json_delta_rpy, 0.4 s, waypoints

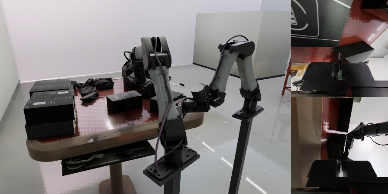R 251 43 64, 91 33 -23, 22 8 97, 0. L 396 64 74, 14 -29 -95, 9 -95 31, 0. Camera -371 769 469, 70 -62 -36, -67 -74 -1

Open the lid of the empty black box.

{"right": {"position": {"x": 8.2, "y": 4.7, "z": 1.3}, "rotation": {"roll": 0.3, "pitch": 0.3, "yaw": 0.0}}, "left": {"position": {"x": -12.9, "y": -5.6, "z": 3.3}, "rotation": {"roll": 0.0, "pitch": 0.0, "yaw": -1.0}}}
